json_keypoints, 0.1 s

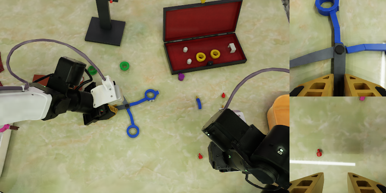R 135 -214 91, 26 -3 -97, 5 -100 4, 27. L 287 66 15, 15 -69 -71, -98 -22 1, 12. Camera 2 3 707, 42 -4 -91, -2 -100 4
{"right": {"points": [104.1, -210.7, 207.2, 134.1, -190.5, 90.3, 136.7, -237.5, 92.4]}, "left": {"points": [269.8, 148.2, 100.4, 271.4, 62.1, 15.3, 303.1, 69.2, 14.9]}}

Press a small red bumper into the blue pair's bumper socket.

{"right": {"points": [97.2, -191.9, 175.5, 123.6, -161.6, 59.9, 134.4, -208.6, 60.1]}, "left": {"points": [269.6, 148.3, 100.5, 277.2, 63.5, 15.3, 296.8, 67.9, 15.1]}}
